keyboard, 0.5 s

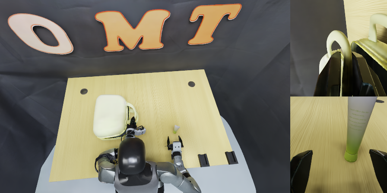R 202 1092 318, -4 18 98, 100 -3 5, 65. L -71 1022 426, 8 25 96, -16 96 -23, 10. Camera 1156, 1 86 51, 100 -1 0

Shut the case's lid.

R> d12 f2 s1 i1 e3 j1 L> d3 f16 j3 x6
